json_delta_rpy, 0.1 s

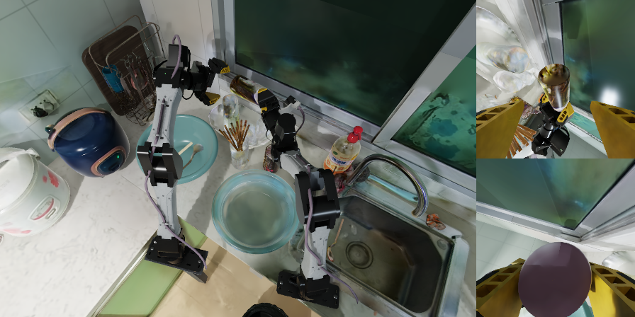R 560 46 268, 83 54 15, 26 -14 -96, 69. L 545 196 314, 59 -63 -50, 42 -29 86, 94. Camera -118 -31 981, 49 13 -86, 24 -97 -1

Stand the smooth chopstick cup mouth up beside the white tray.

{"right": {"position": {"x": -0.3, "y": 3.3, "z": -3.5}, "rotation": {"roll": 0.8, "pitch": 0.2, "yaw": 0.1}, "grip": 0.29}, "left": {"position": {"x": 0.3, "y": -1.0, "z": -1.3}, "rotation": {"roll": -0.4, "pitch": 0.2, "yaw": 0.1}}}
